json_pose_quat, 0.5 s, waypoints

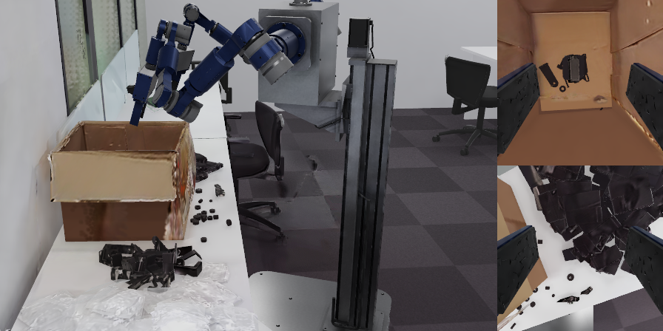R 616 -238 368, 32 8 -94, -2 -100 -9, 65. L 558 120 365, 33 2 -94, 26 -96 8, 66. Base. Camera -346 1748 867, 29 -89 -34, -95 -31 0
{"right": {"position": [0.616, -0.238, 0.368], "rotation": [0.044, -0.986, 0.015, -0.163], "gripper": 0.065}, "left": {"position": [0.558, 0.120, 0.365], "rotation": [0.016, 0.976, 0.137, 0.167], "gripper": 0.066}, "base": [0.000, 0.000, 0.000]}

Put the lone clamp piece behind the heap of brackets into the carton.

{"done": true}
